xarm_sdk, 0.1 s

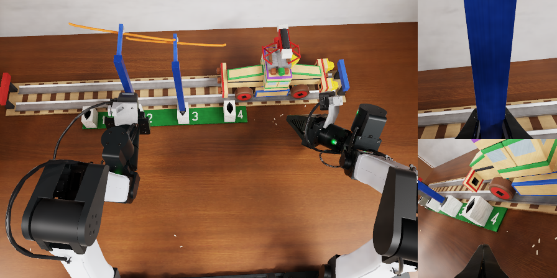R 394 -200 105, 60 73 -33, 44 -65 -62, 0. L 461 204 125, 99 -1 -11, -2 -100 -7, 16. Camera 29 22 899, 37 -1 -93, -4 -100 0
right.set_servo_cartesian([393.6, -199.6, 104.8, -117.7, -45.4, -19.1])
right.set_gripper_position(0)
left.set_servo_cartesian([460.7, 204.2, 125.2, -148.4, -82.4, -32.3])
left.set_gripper_position(149)

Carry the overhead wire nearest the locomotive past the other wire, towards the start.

right.set_servo_cartesian([393.4, -199.3, 104.5, -117.7, -45.4, -19.1])
left.set_servo_cartesian([450.8, 206.2, 125.2, -179.7, -80.0, 0.0])
left.set_gripper_position(0)
